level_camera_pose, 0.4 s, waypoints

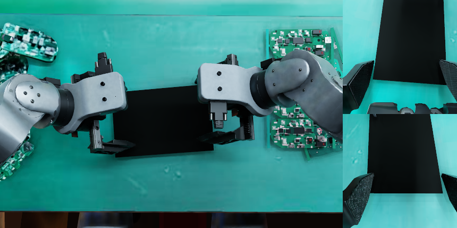R 53 669 46, -67 72 -17, -1 21 98, 82. L -58 673 37, 67 74 -6, 15 -22 -96, 82. Camera 694, 1 100 6, 100 -1 0
R513667262433572483499521598082 L486668259567574494515478404082

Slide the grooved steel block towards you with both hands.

R515668246433572482499524597082 L488668244567573488511475404082
